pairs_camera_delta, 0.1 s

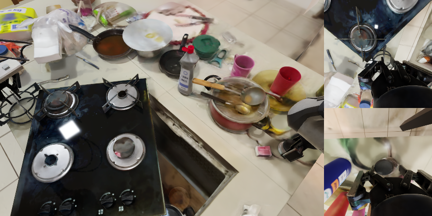R 480 154 784, -9 46 88, -74 57 -37, 88. L -532 -35 742, 1 56 83, -59 67 -44, 31. Camera 748, 0 -55 -84

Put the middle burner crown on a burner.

R: position x=+1 y=+0 z=+0 rotation rx=+0.0 ry=+0.1 rz=+0.0 grip=-31 | L: position x=-2 y=-1 z=+1 rotation rx=+0.2 ry=-0.3 rz=+0.2 grip=-1
